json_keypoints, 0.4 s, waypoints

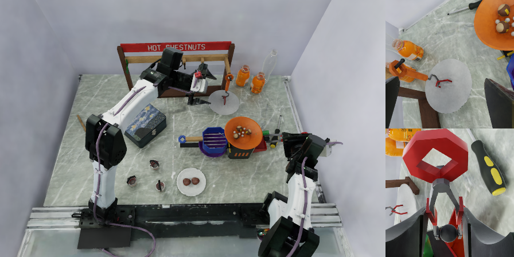R 268 -394 145, 82 -29 -49, -57 -29 -77, 32. L 393 -83 289, -6 -96 -29, -82 21 -53, 88. Camera -175 17 953, 52 -4 -85, -2 -100 3
{"right": {"points": [169.7, -359.3, 204.1, 282.8, -386.6, 165.0, 253.6, -401.6, 125.2]}, "left": {"points": [400.5, 32.1, 323.9, 349.4, -71.1, 260.5, 437.5, -93.9, 317.8]}}

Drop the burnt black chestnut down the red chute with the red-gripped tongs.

{"right": {"points": [174.0, -346.0, 195.3, 284.0, -376.2, 152.9, 260.9, -388.1, 121.2]}, "left": {"points": [400.9, 32.1, 325.5, 349.6, -70.8, 261.5, 438.2, -94.0, 318.9]}}
